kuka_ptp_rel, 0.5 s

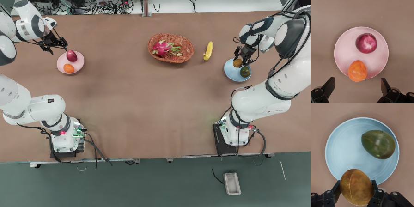R joints -4 1 -12 -148 11 139 44, 393 -614 105, -12 16 -98, -93 -37 6, 58. L joints 11 -2 -5 -138 -4 136 -4, 472 581 174, -3 -5 -100, 27 -96 4, 85. Camera -301 -8 1137, 37 -2 -93, -4 -100 1

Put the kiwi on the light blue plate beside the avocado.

R: PTP_REL {A1 -0.75, A2 9.33, A3 1.61, A4 0.35, A5 6.52, A6 8.30, A7 -5.85}
R: GRIP(17.5)
L: GRIP(84.8)
